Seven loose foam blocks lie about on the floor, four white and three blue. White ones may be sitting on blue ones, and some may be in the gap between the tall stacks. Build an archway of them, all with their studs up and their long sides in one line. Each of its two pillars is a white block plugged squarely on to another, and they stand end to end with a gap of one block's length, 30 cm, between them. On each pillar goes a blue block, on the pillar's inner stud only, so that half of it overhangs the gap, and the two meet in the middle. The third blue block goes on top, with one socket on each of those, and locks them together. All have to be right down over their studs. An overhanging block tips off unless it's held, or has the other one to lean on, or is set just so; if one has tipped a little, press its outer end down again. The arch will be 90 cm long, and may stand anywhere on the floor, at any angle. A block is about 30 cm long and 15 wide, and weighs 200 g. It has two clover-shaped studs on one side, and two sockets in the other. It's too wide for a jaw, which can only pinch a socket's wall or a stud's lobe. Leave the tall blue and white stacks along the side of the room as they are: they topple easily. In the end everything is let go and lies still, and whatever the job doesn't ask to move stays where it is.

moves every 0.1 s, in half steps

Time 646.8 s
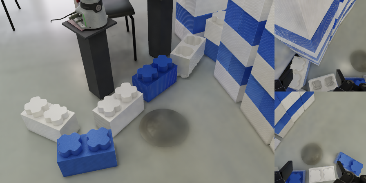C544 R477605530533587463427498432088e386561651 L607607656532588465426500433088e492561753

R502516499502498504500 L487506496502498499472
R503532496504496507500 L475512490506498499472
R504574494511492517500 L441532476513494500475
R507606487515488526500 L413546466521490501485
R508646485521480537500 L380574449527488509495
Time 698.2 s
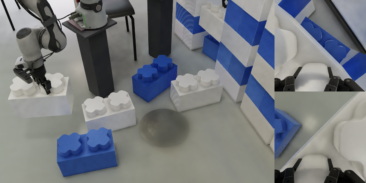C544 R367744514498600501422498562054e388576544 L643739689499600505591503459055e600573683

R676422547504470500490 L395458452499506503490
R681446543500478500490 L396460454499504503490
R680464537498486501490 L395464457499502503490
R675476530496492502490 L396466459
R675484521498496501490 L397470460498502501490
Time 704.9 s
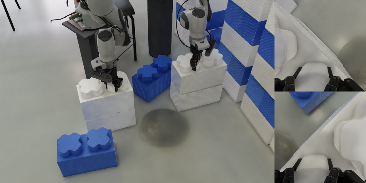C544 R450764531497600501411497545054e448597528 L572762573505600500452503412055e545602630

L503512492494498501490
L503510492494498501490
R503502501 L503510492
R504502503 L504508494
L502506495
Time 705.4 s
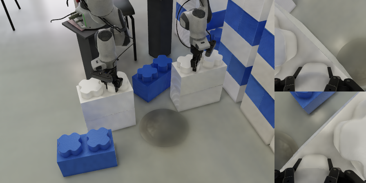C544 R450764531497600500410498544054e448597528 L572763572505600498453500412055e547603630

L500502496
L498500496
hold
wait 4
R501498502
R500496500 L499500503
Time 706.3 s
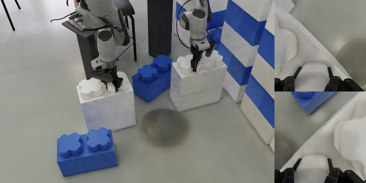C544 R450764531498600500410498544054e448597528 L572764572505600497453500412055e547604630

R500496500500500500533 L499500503500500500533
R500496500500500500533 L499500503500500500533
R500496500500500500533 L499500503500500500533
R501494497500500500525 L499500503502500499525
R501494497500500500516 L500500504502500499516
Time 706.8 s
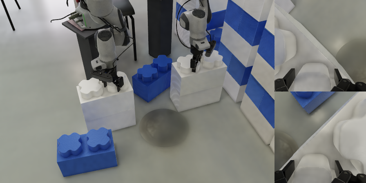C544 R450764532498600500410498544085e448597528 L572763571505600497453499412085e547604630

R501494497500500500506 L500500504502500499507
R501494497 L500500504
R501494497 L503500505
R501494497 L503500505
R501494497 L503500505
R501494497 L503500505
R500496500 L500500504
hold
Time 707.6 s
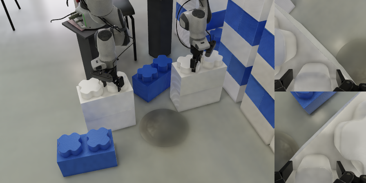C544 R450764531498600499410498544088e448596528 L572764572505600497452500412088e546603630

R499484503 L497484504
R501470502 L497468504
R501444502 L496438506
R501420502 L495410507
R502398499 L492384520502494499500
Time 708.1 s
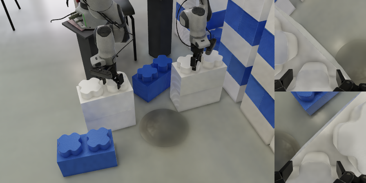C544 R450757531498600498410499543088e447590530 L573758571506600496452499412088e545599631

R500382496 L489370537504490498500
R495386473 L490372581504474491500
R490396454500502500500 L489382620503460485500
R477426411501504502500 L494406660500444482500
R463454378502506504500 L497426681492436479500
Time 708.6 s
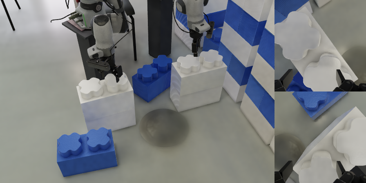C544 R450740523498600498411499545088e444572538 L573741584515599499471503404088e536582636

R451496350504506504500 L505450695487434484500
R446530328507506505500 L515466701483434488500
R441568326508504503500 L520478698483436497500
R438598330508502503500 L521482691484436504500
R437630341505502502500 L522484680487436513500
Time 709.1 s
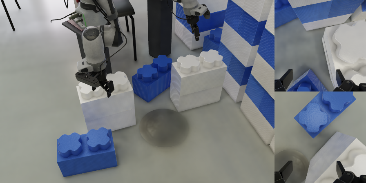C544 R441741494497600501414497551088e439574536 L577740621522598500511498401088e539575640

R436652351504502500500 L524484667488436517500
R437666359502502499500 L531484655491436522500
R438670361499502498500 L533486645494436523500
R446668371496500497500 L547488633494438523500
R451662381 L558492623493438522500
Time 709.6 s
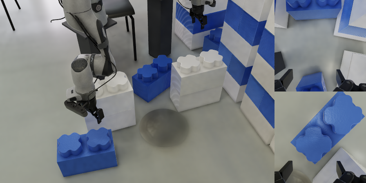C544 R429763472498600501417497555088e431598525 L586741654509599508550502414088e571574650

R466648407496498497500 L578500609489440519500
R479636428 L594510598488440517500
R493614452 L616528582488444515500
R502594468499494498500 L632544570489446514500
R505568479499494498500 L651566549491452509500
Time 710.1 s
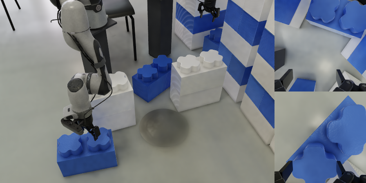C544 R424780462498600500417499556088e428618523 L606744676498600506578505438088e597575674

R505548488499494498500 L661584539493458504500
R505534493499494498500 L665600529496462500500
R504526496501494497500 L664614522499464498500
R504524498502494499500 L663622521500464496500
R505524502502494499500 L664626522501462493500
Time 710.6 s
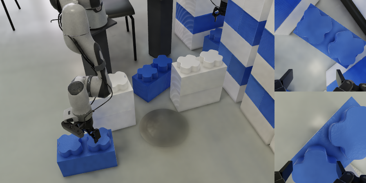C544 R424782460499600499417499555088e428622523 L635759686498600505591504459088e609589684

R505522502 L653626523501464493500
R504518503 L645624525501468493500
R503510501 L619616523499476494500
L598610517499480494500
L567592509498486496500
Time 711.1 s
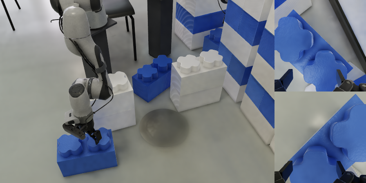C544 R425785460499600499416499554088e428625523 L657777692501600507597501474088e614609686

R500494500 L546576502497490499500
R500496500 L529550494497494499500
R499496503 L521530492497494499500
R499496503 L517516494
R499496503 L512508494
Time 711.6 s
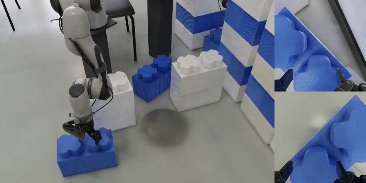C544 R425785460499600499416499554088e428625523 L660784692502600507597500476088e614618686

R499496503 L511504495
R499496503 L509504495
R502496504 L507504496
R502496504 L504504498
R502496504 L502504499
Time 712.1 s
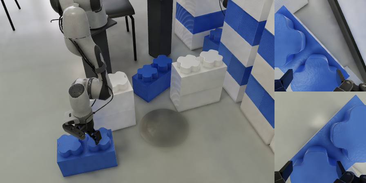C544 R425785460499600499416499554088e428625523 L661784692501600507598500478088e614619686

R502496504
R499496503
R500496504 L498500496
R499496503 L497500495
L498498496
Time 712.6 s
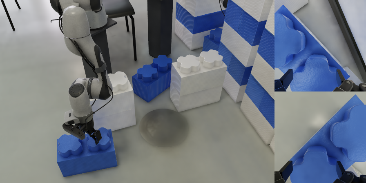C544 R425785460499600499416499554088e428624523 L661785692501600507598500478088e614619687

hold
hold
hold
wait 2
R499516494 L506512499500504500500
R501530488 L513526500
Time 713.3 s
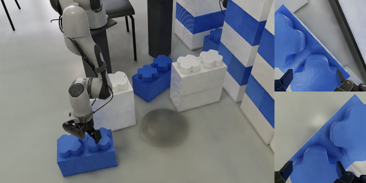C544 R425785461499600500416499554088e428625524 L661785692501600506597500478088e614620687

R500550487 L514546502500506500500
R501570484 L513564503
R499588485 L507578505
R498598487 L505586506
R497590490 L501578506
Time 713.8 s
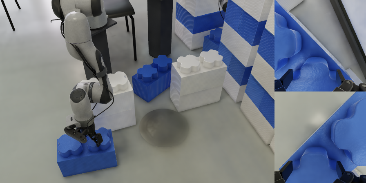C544 R425793461499600502416499554088e428632525 L662794692501600506597501476088e613628688

R497578490 L501566506
R496554488 L503544505
R497536486 L508526503
R496524484 L510514502
R496518484 L509508500
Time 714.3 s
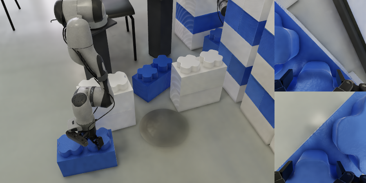C544 R425800462499600501415499553088e427640527 L661801692501600506597500476088e612636689

R496516488 L505506502
R496514488 L504506503
R497512490 L502506504
R498506492 L502504504
R497500495 L500502504
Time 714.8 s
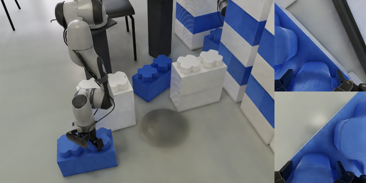C544 R425802460499600500416500554088e427643528 L662801692501600506597500476088e612636689

R498498496
R497496499
R501496502
R502498504
R502498504
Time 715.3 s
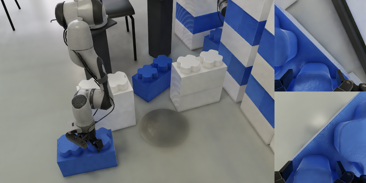C544 R425802460499600499416500554088e427644528 L662801693501600506597500475088e612637689

R502498504
R502498504
R502498504
R500498504
R499498503
R499498503
R499498503
R499498503
R499496503
hold
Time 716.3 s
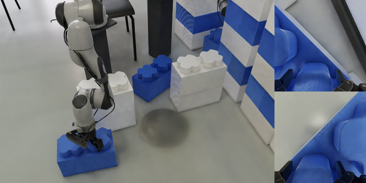C544 R425802460499600500416499554088e428644528 L662801693501600506597500475088e612637689

R500496500
R500496500
R502496499
hold
hold
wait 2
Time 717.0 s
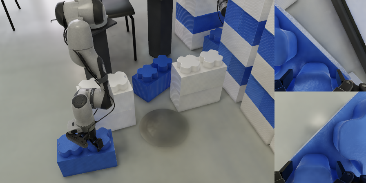C544 R425801460499600500416499554088e428643528 L662801693501600506597500475088e612637689

hold
hold
R501500497499500498460 L500500500500500500460
R501500497499500498460 L500500500500500500460
R501500497499500498460 L500500500500500500460
R501500497499500498460 L500500500500500500460
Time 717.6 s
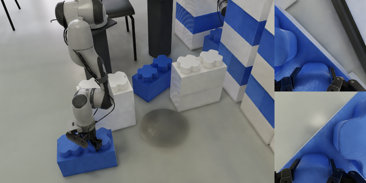C544 R425801460499600500416499554060e428643528 L662801693501600506597500475061e612637689

R501500497499500498460 L500500500500500500460
R502502499499500498460 L500500500500500500460
R500502500499500498460 L500500500500500500460
R500502500499500498460 L500500500500500500460
R500502500499500498460 L499500498500500500460
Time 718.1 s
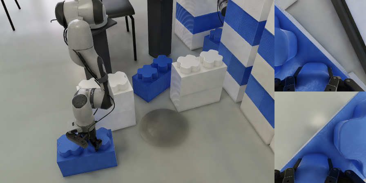C544 R425801460499600500416499554054e428643528 L662801693501600506597500475055e612636689

hold
hold
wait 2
R502494499 L498486501
R502486499 L499472503
R503472501 L492458506500506500490
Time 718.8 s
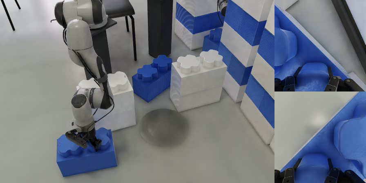C544 R425801460499600499416500554054e427642528 L662801693501600507597501475055e612635689

R504458500 L488446511500514500490
R506440499 L464436505498524501490
R507426501 L441430499496532502490
R515402503 L423422485495528503490
R522386509505498502490 L414414472493522504490
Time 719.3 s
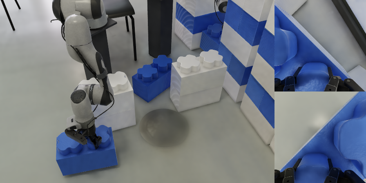C544 R426793459500600498416501554054e428633525 L653793694499600507593503464055e614625688

R532372515506496504490 L416404462493514504490
R537364519506494504490 L417396457493510504490
R542358526504494504490 L421392455493510504490
R544356529504496504490 L421390455495510503490
R542356535504498504490 L420390458495510503490
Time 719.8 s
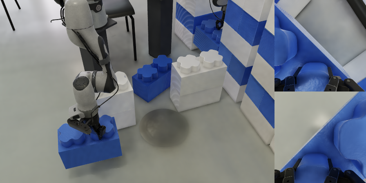C544 R434772459501600499414501550054e431612523 L638779687495600504591507460055e613609686

R541356537503498505490 L420392458496510502490
R540356540 L419394460496512502490
R540356543500500504490 L418396463496512500490
R538356544 L417398464497514499490
R537358542499502503490 L418400466496518497490
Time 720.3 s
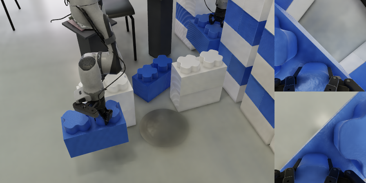C544 R444751464501600499411502546054e437590528 L621764681491600504588510454055e609593682

R536358545499502503490 L418404467496522497490
R537360546497502504490 L420406466495526498490
R539362550 L421408464494530496490
R541362553499504503490 L423410463494532496490
R539364559 L420408458494538496490
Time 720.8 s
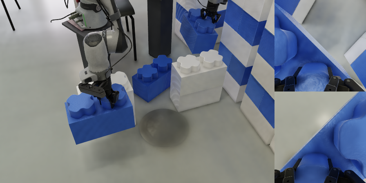C544 R453729471502600497410503543054e440571538 L604752676489599504580511441055e602581678

R536366562500504504490 L417408450494544496490
R533370573503504505490 L410402433491554496490
R530376581503504505490 L405396418489562496490
R527384589504506504490 L397386395487570496490
R524390596504506504490 L396378378487578496490
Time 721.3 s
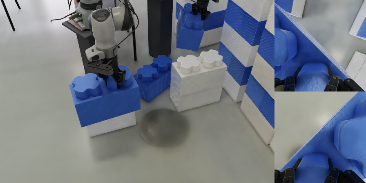C544 R461711484501600497409502541054e443554553 L584738665489599505557510418055e588567670

R517406604504506504490 L398374361487582496490
R510420612503506505490 L397370350486582498490
R509438619503508505490 L403368340486580498490
R509452623503508505490 L410368337487576496490
R515464622500508504490 L419370331487570493490
